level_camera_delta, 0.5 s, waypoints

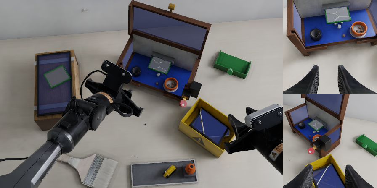R 232 685 284, -33 51 79, 93 0 38, 41. L -47 782 400, 33 71 62, 86 5 -52, 25. Camera 950, 0 89 45, 100 0 0

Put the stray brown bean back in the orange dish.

R502491505504501502501 L543538534491511504494
